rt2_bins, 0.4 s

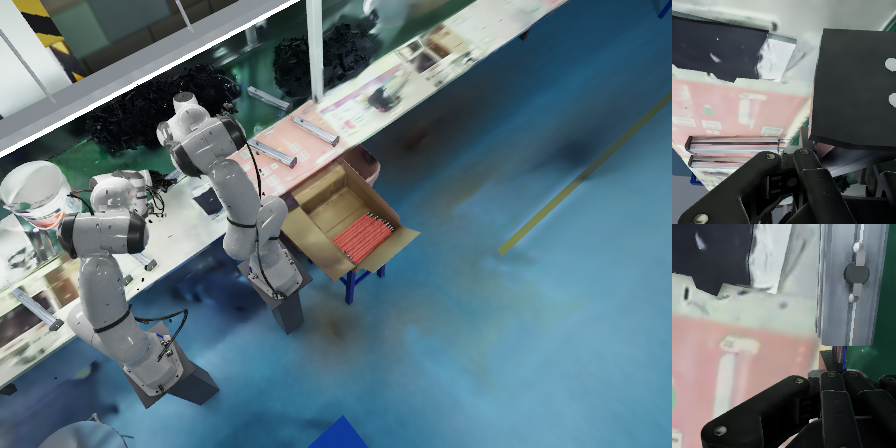R 533 -331 112, -1 7 -100, 98 19 0, 0. L 505 -169 136, 14 -70 -70, 98 19 0, 32. Camera -677 -28 1675, 34 -30 -89, -64 -76 1

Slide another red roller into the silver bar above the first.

0 133 113 156 128 128 128 255 128 128 128 128 128 128 254
